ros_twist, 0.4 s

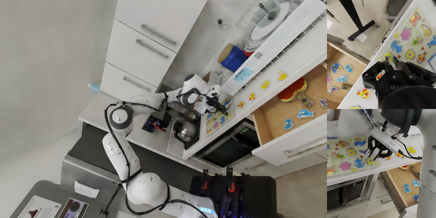R 568 -33 44, -9 29 -95, 62 76 18, 25. Camera -26 -774 567, 49 86 -16, 31 -34 -89

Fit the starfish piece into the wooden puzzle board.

twist: {linear: {x: 0.000, y: 0.002, z: 0.006}, angular: {x: 0.01, y: 0.00, z: 0.00}}
gripper: {position: 0.026}
